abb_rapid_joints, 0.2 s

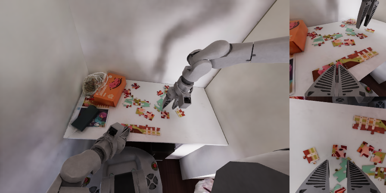R joints 70 -70 -148 -118 -32 30 49, 394 -292 58, 7 2 -100, 12 99 3, 55. L joints 102 -1 22 -141 40 35 -35, 302 -35 18, 59 -50 -64, -65 -76 0, 5. Base. Head -14 52. Camera 53 9 625, 59 -23 -77, -19 -97 15
T_ROB_R: MoveAbsJ [69.6,-70.3,-148.4,-117.8,-31.7,29.9,48.6], vmax, fine, tool0;
T_ROB_R: g_MoveTo 54.6;
T_ROB_L: MoveAbsJ [102.5,-1.1,21.8,-141.0,39.5,35.0,-34.9], vmax, fine, tool0;
T_ROB_L: g_MoveTo 5.1;
Set_base [0.0,0.0,0.0];
Set_head [-13.9,51.9];

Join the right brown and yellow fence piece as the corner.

T_ROB_R: MoveAbsJ [70.1,-70.2,-150.2,-113.6,-41.1,36.5,39.6], vmax, fine, tool0;
T_ROB_R: g_MoveTo 54.0;
T_ROB_L: g_MoveTo 6.2;
Set_base [-0.1,0.0,0.0];
Set_head [-13.9,51.7];
